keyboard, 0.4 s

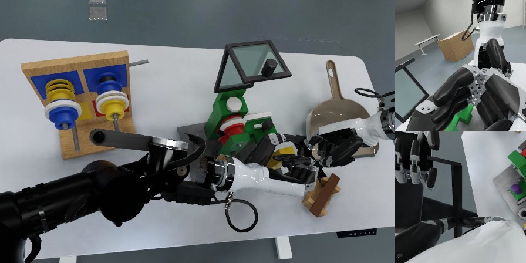R 330 525 176, -72 51 -47, 4 71 70, 5, tips -32 107 191, -38 140 212, -44 110 161, -64 116 153, -85 122 146. L 269 464 197, 61 18 77, 70 33 -63, 21, tips 40 111 193, 43 168 205, 46 120 151, 68 124 144, 89 128 137. Camera 762, 16 90 40, 98 -18 0

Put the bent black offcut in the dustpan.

R> d1 r1 w1 x5 L> a6 r2 s7 z5
